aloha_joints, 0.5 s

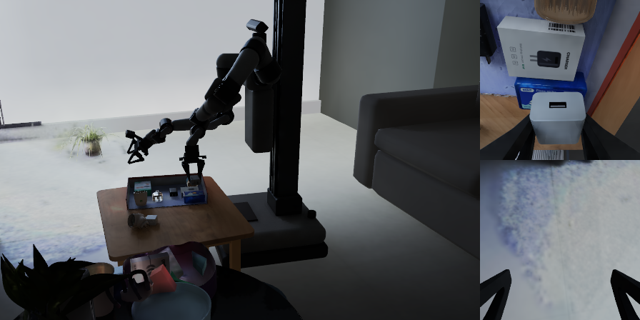R joints 5 13 0 -97 -1 39 1, 600 -281 37, 76 -14 -64, 0 -98 22, 89. L joints -57 39 -94 -112 6 79 -36, 345 179 84, -1 34 -94, -100 -6 -2, 39. Torso joints 301. Base. Camera 572 1972 820, -21 -91 -34, -97 23 0
[-1.001, 0.678, -1.647, -1.962, 0.104, 1.380, -0.629, 0.43, 0.084, 0.235, 0.006, -1.692, -0.012, 0.685, 0.009, 0.99, 0.301, 0.000, 0.000, 0.000]

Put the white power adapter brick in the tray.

[-0.980, 0.533, -1.705, -1.824, 0.050, 1.336, -0.661, 0.29, 0.084, 0.235, 0.006, -1.692, -0.012, 0.685, 0.009, 0.99, 0.301, 0.000, 0.000, 0.000]
